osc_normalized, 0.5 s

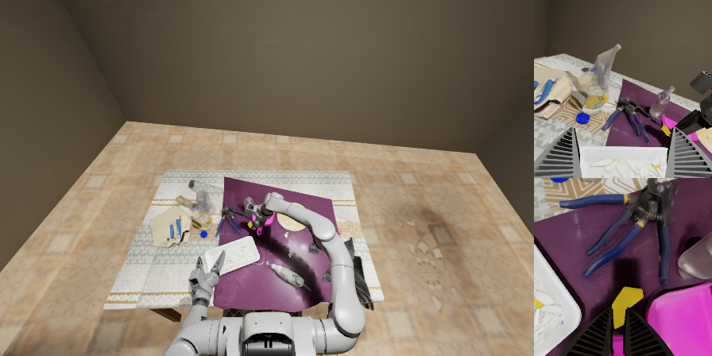R 588 62 47, 10 29 -95, 95 -32 0, 15. L 357 260 183, 93 0 -36, 13 -94 32, 119. Camera -61 26 1289, 64 -3 -77, -1 -100 3

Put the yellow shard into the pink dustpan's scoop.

[0.275, -0.199, 0.035, 0.162, -0.086, -0.317, 0.80, 0.000, 0.000, 0.000, 0.000, 0.000, 0.000, -0.98]
